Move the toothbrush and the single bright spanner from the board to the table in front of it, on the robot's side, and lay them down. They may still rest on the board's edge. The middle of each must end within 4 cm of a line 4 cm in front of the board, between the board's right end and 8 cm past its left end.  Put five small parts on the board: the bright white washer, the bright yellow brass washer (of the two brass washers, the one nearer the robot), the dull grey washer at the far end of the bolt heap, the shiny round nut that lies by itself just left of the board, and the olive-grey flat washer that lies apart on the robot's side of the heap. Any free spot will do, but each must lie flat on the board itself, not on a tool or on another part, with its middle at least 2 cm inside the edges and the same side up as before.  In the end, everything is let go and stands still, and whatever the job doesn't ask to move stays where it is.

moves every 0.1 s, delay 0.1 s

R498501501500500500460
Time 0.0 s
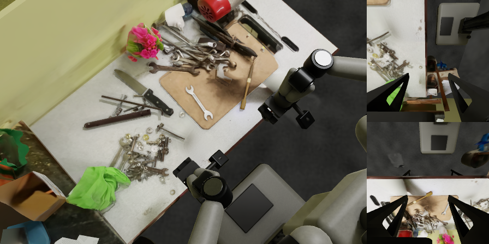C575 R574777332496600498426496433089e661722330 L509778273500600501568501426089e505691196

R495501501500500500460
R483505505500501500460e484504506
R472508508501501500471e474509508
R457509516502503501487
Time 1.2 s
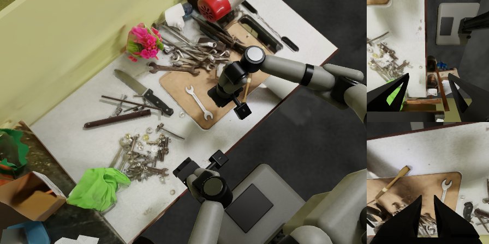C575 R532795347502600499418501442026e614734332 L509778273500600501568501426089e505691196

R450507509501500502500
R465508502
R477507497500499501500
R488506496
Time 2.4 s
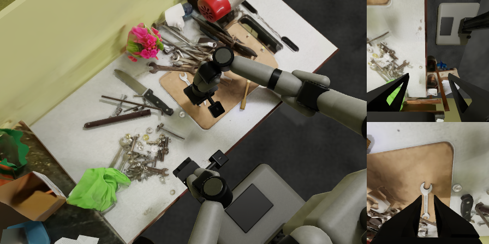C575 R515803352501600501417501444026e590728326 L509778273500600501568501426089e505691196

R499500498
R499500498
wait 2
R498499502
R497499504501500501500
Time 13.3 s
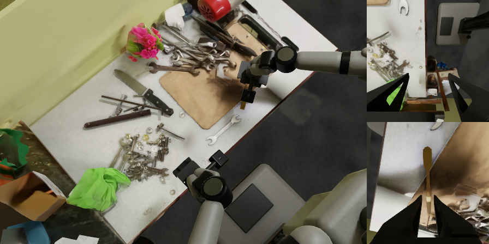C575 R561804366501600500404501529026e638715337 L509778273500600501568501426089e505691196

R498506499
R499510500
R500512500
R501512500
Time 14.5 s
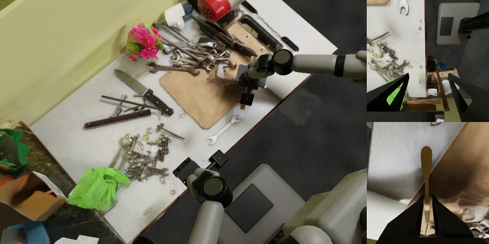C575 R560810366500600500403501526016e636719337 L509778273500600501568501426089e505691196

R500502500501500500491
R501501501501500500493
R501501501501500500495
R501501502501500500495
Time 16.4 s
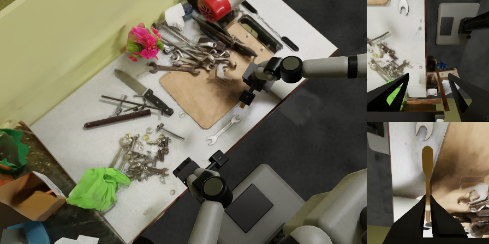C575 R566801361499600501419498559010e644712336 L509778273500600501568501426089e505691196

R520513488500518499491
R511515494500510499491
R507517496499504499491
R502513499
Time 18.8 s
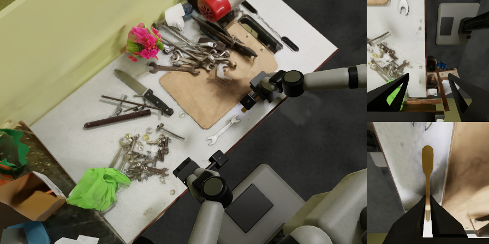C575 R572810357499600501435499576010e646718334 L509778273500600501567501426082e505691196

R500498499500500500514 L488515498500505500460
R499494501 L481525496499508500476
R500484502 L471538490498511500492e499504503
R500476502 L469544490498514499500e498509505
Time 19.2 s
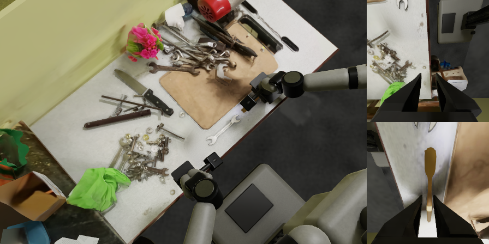C575 R572810355500600500434500575024e647717334 L504785273499600502560502420032e505693196

R509468505 L468543493499513500500
R516464506 L471537499501512501500
R530460507 L484532498500508499500
R538457508 L492525498500505499500
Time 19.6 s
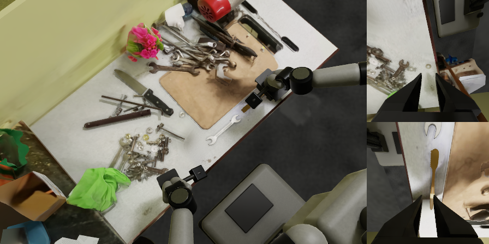C575 R576799354500600499434500575024e652709334 L491801270499600500546500411031e504697198

R539459508 L497514503
R534462509 L500508504
R520473507 L500505502
R510483507 L499503502
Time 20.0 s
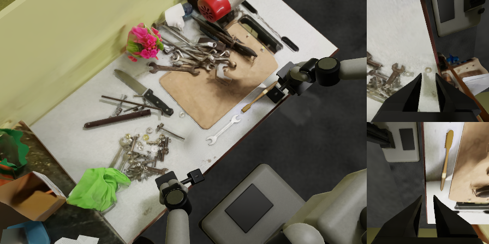C575 R591786355501600499435502576024e661693329 L490806269500600499543499410031e503701200

R501492503 L499501502
R498494501 L499500503
R498495503 L499500503
R497495503 L499500502
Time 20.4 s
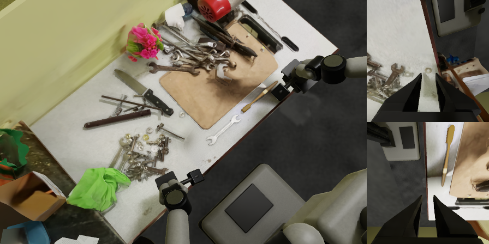C575 R593784355501600499435501576024e663689327 L490807270500600499543499410031e503701200

R497496502
R497496502
R497496503
R497496503
R497496502
R497496502
R497496503
R497496503
R497496502
R497496502 L501501500
R497496503 L501501499
R497496503 L501503499
R497496503 L501505499
R497496503 L501507499
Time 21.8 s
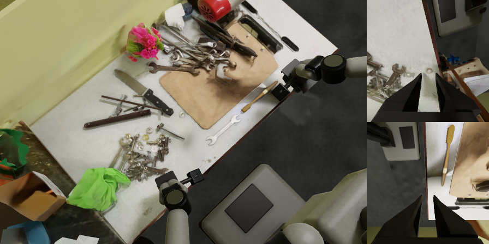C575 R593784355501600499435501576024e663689327 L490807270500600500543500410031e503702200

R497496502 L501507499
R498496502 L501506499
R499498501 L501505500
R499498501 L500505500
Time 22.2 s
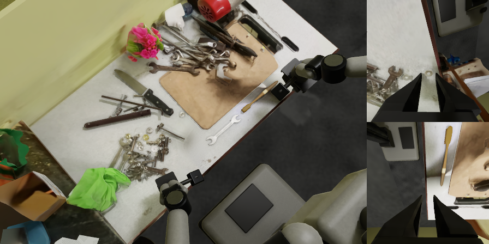C575 R592784355501600500435501576024e663689327 L490810270500600500543500410031e503703201

R499498501 L500506500
R500498501 L500504500
R500498501 L501503500
R500498501 L500503500
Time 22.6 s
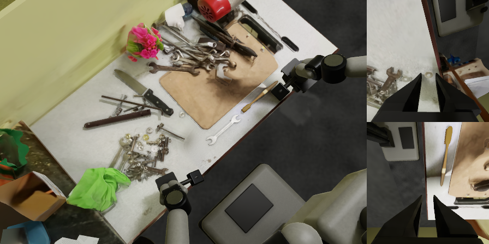C575 R592783355501600500435500576024e663689327 L490811270500600500543500410031e503704201

R499498501 L501503500
R499498501 L500503500
L500503500
L501503500
L501503500
L501503500
L500503500
L500503500
L501503500
L501503500
L500503500
L501503500
L500502500499500500495
L500502500499500500495
L501502500500500500492
L502501499500499500492
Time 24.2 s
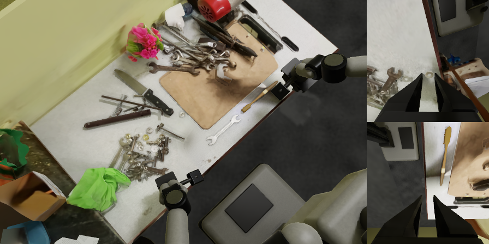C575 R592783356500600500435500576024e663689327 L490811270500600500543500409026e503704201

L501501498500499500492
L502501499500500500492
L501501499500500500492
L501501500500500500495
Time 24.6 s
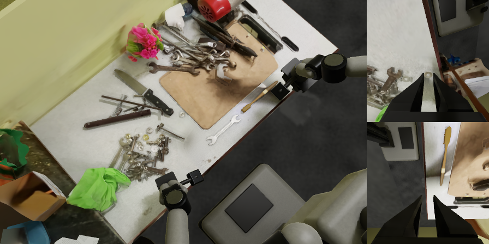C575 R592783356500600500435500576024e663689327 L490811270500600500543500410020e503704201

L501501499500500500495
L502501499500500500506
hold
L501498499
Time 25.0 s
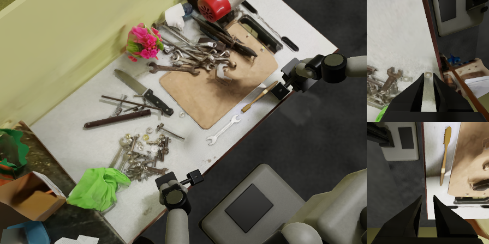C575 R592783356500600500435500576024e663689327 L490811270500600500543500410020e503704201

L501496499
L500486499
L500477499
L499475501
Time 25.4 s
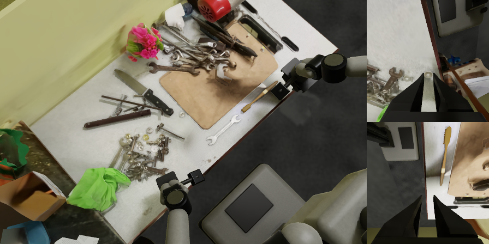C575 R592783356500600500435500576024e663689327 L491809270500600501542501409020e503703200

L500479502
L506488516
L510494530
L519498551
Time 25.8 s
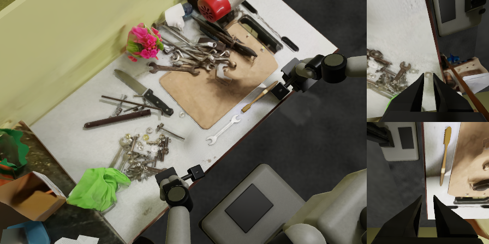C575 R592783356500600500435500576024e663689327 L491802274499600500543500410020e503701202

L520498562
L521497567
L522497567
L522497567
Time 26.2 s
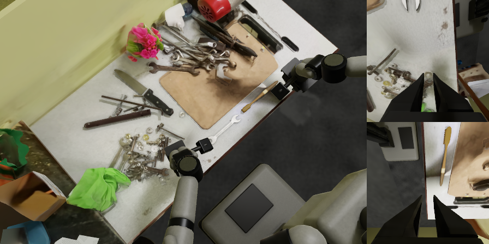C575 R592783356500600500435500576024e663689327 L499803297500600500543500410020e501711218

L522497567
L523497567
L524496567
L523496564
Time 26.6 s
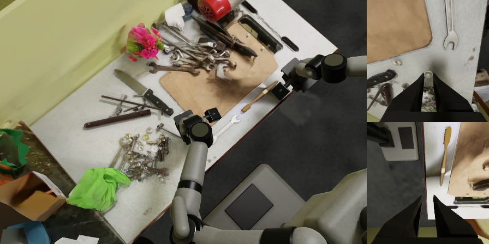C575 R592783356500600500435500576024e663689327 L506803322500600500543500410020e506719239

L522497560
L518502544
L515506529
L508511512
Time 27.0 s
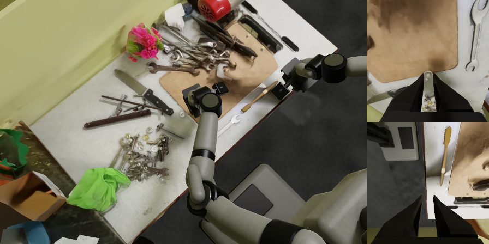C575 R592783356500600500435500576024e663689327 L512802343499600501543502410020e515722257

L503516502
L501514499
L501510500
L502505501
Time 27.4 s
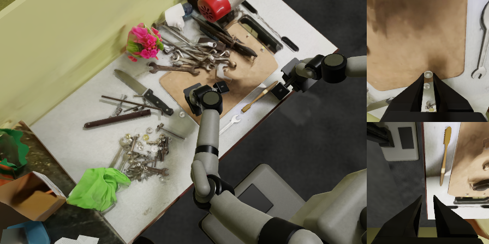C575 R592783356500600500435500576024e663689327 L513808344499600500543500410020e519725261

L501504501
L500503500
hold
hold
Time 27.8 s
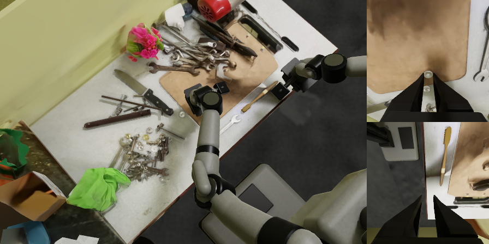C575 R592783356500600500435500576024e663689327 L514809345499600500543500410020e519725261

hold
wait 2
L500500500500500500514
L500499500500500500513
L500497500500500500509
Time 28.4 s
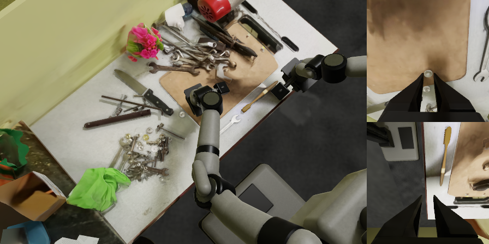C575 R592783356500600500435500576024e663689327 L514809345499600500543500410027e519725261

L500496500
L499489499
L498483498
L486480494499495500500
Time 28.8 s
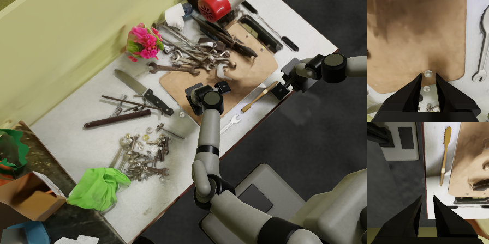C575 R592783356500600500435500576024e663689327 L515807345500600501542501409031e519725260

L477483490499492501500
L466494484498489501500
L461499483499487500500
L471505487499490500500
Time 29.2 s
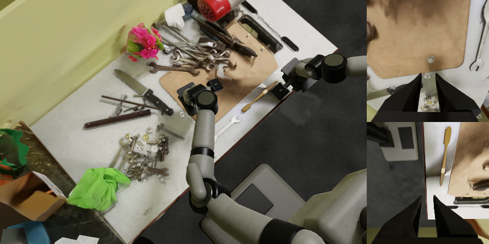C575 R592783356500600500435500576024e663689327 L506802343500600501551501414031e516722258

L482510490499494500500
L494510496
L500510499
L501506500
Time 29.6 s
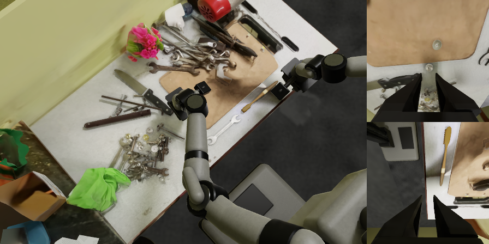C575 R592783356500600500435500576024e663689327 L499805340499600500558501418031e515723257

L501504500
hold
hold
hold
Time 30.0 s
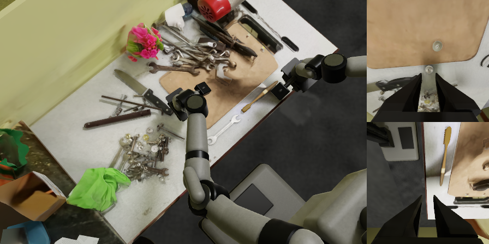C575 R592783356500600500435500576024e663689327 L499806340499600500558500418031e516724258

hold
L501501500
L502501500
L502503500
L501506500
L501508500
L501508499
L500507500
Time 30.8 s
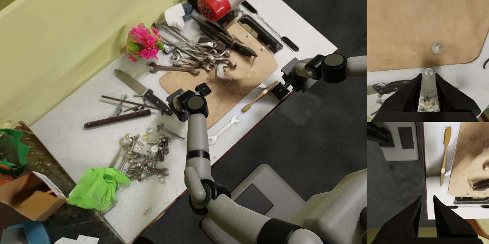C575 R592783356500600500435500576024e663689327 L500809340499600500558500418031e516725258

L500507500
L500504500
L501502500
L500500501500500500495
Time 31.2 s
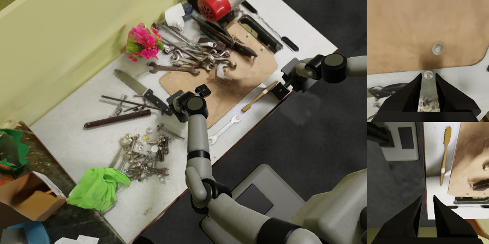C575 R592783356500600500435500576024e663689327 L500811340499600500558500418031e517726259

L500500500500500500495
L500500500500500500492
L500500500500500500492
L500500500500500500492
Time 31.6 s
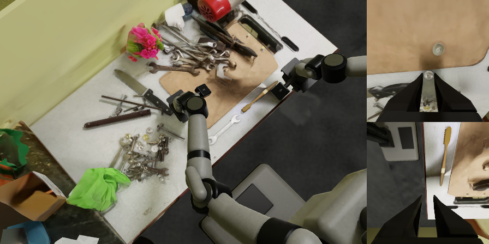C575 R592783356500600500435500576024e663689327 L500811340499600500558500418023e517726259

L500500500500500500492
L500500500500500500492
L500500500500500500495
L500498500500500500495
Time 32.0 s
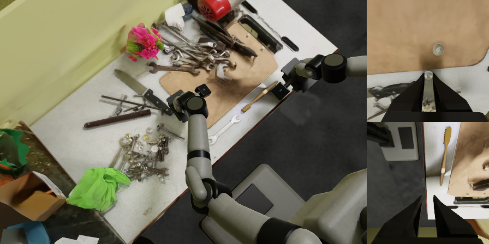C575 R592783356500600500435500576024e663689327 L500811340499600500558500418018e517726259

L500495500500500500506
L500486499
L500478499
L500477500
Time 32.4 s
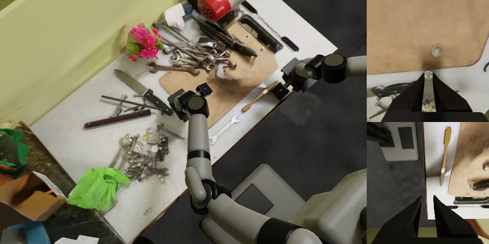C575 R592783356500600500435500576024e663689327 L501808340500600501558500418018e517725258

L501479501
L518489507
L530495514
L544499523
